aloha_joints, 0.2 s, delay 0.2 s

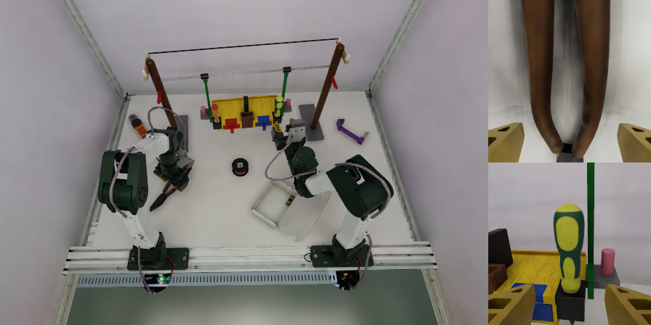R joints 29 102 32 78 17 0, 414 -129 194, 97 21 13, 22 -98 -3, 46. L joints -8 105 66 -62 -5 27, 270 286 25, -17 12 -98, -57 -82 0, 65. Camera -172 10 950, 50 0 -87, -1 -100 -1
[-0.132, 1.826, 1.151, -1.083, -0.095, 0.463, 0.70, 0.515, 1.773, 0.566, 1.353, 0.300, -0.007, 0.50]

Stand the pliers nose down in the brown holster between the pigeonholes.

[-0.133, 1.843, 1.136, -1.039, -0.086, 0.473, 0.71, 0.515, 1.773, 0.566, 1.353, 0.300, -0.007, 0.50]
